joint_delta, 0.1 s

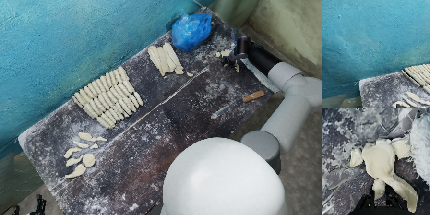R joints 60 83 -79 -65 135 43 -40, 383 -660 16, 21 -22 -95, -74 -68 0, 19. L joints 14 25 -53 -121 -17 47 -57, 395 432 249, 93 -25 -28, -26 -97 0, 69. Camera 133 59 1021, 27 -24 -93, -66 -75 0

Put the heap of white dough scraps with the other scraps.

R501506501491504499495497
